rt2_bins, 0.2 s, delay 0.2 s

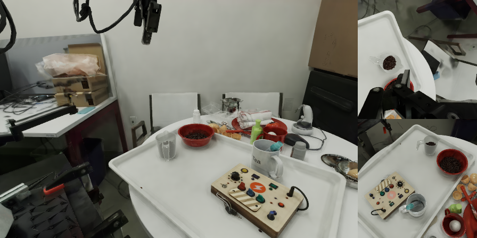R 432 97 453, 2 56 -83, 29 79 55, 88. Camera 147 -369 425, 60 70 -39, 74 -67 -6

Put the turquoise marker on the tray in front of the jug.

0 169 98 94 129 117 108 0
